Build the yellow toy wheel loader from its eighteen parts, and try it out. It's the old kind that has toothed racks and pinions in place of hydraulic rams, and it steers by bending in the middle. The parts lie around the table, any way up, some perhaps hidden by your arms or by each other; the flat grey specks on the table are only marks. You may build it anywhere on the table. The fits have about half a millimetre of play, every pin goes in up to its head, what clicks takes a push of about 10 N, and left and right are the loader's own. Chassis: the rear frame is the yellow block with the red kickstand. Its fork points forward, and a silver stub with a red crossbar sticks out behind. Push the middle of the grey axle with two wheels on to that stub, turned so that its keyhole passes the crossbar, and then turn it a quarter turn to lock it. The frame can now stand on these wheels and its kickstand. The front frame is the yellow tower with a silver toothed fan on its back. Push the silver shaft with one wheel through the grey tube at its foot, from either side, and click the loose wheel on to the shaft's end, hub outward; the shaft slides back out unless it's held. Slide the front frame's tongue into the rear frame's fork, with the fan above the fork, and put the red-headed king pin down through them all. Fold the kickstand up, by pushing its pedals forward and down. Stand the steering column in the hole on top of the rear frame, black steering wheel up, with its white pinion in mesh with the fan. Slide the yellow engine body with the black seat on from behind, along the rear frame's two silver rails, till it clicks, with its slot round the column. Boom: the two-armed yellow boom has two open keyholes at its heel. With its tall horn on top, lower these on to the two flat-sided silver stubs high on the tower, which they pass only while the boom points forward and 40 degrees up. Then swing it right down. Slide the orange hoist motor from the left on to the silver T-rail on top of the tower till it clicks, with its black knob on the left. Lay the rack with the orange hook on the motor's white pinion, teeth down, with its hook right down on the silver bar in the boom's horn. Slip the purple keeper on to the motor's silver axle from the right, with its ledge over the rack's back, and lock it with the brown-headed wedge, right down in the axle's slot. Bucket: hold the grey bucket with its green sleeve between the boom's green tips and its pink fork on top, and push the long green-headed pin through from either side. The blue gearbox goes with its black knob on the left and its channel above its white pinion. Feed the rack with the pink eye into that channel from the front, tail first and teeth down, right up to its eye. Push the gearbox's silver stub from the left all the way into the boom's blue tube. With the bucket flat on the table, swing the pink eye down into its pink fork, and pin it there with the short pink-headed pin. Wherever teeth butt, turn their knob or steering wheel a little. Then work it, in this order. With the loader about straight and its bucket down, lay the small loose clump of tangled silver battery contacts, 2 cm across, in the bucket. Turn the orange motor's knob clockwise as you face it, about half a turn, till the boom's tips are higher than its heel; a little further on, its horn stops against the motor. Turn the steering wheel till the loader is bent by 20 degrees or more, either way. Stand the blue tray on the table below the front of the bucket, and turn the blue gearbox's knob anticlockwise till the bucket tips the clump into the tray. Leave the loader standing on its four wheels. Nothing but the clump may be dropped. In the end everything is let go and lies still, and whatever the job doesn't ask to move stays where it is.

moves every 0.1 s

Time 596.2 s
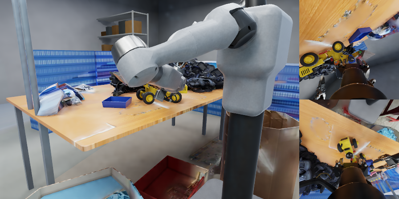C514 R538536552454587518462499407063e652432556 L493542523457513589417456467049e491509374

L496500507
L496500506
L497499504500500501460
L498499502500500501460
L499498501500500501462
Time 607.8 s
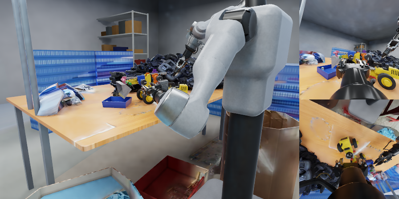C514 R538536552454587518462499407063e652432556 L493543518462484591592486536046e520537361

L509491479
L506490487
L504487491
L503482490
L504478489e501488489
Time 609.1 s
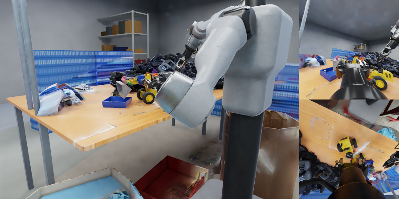C514 R538536552454587518462499407063e652432556 L497533509463484591593486535046e520528352

R490486508497496503500
R480477519494494507500
R474474525492492508500
R473478529492493508500
R473482529493494508500
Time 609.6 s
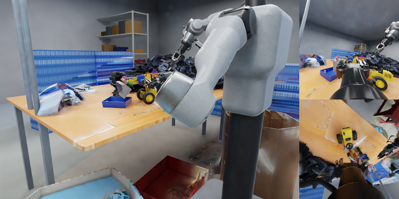C514 R527526559443582499478484404063e656438559 L497533509463483591592486536046e520528352

R484491519496497504500e492496500
R483493520496497504500e487493499
R477492522494493506500
R483495524495497505500
R481498523495497505500
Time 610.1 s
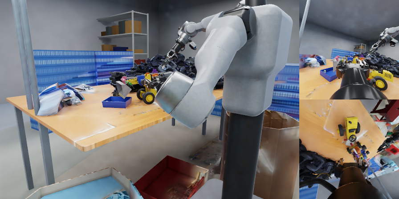C514 R518523568437576486489473404063e649439561 L497533509463483591592486536046e520528352

R475497521494493506500e471501505
R479500525495495505500e471499503
R480503527496495505500
R479506525494494506500
R480507525494495505500
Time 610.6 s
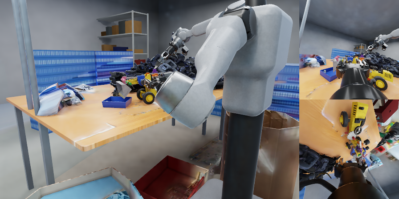C514 R508524576432567469505462407063e636443564 L497533509463483591592486536046e520528352

R488503517497498503500
R490504513499499503500
R490505509498497503500
R491509510497497502500
R492506511498498502500
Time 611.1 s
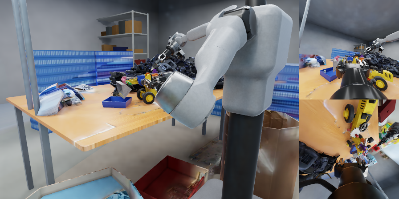C514 R503527581431562462512458410063e627449567 L497533509463483591592486536046e520528352

R494505509499499502500
R495504507499499502500
R495504506498498502500
R495504506
R495504507499499501500
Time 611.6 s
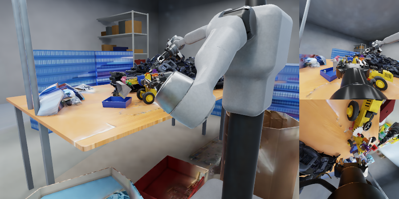C514 R500529584431559459515456411063e622453567 L497533509463483591592486536046e520528352

R496501504
R498501504
R500499502
hold
hold
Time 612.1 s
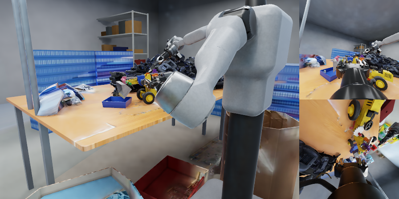C514 R500529585431559458516456412063e620454568 L497533509463483591592486536046e520528352

hold
hold
hold
hold
hold
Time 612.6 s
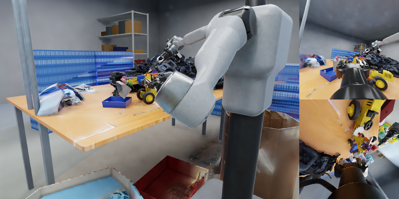C514 R500529585430559458516456412063e620454568 L497533509463483591592486536046e520528352

hold
hold
hold
hold
hold
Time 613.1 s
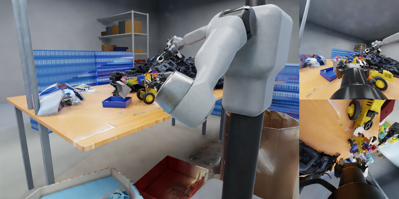C514 R500529585430558458516456412063e621454568 L497533509463483591592486536046e520528352

done
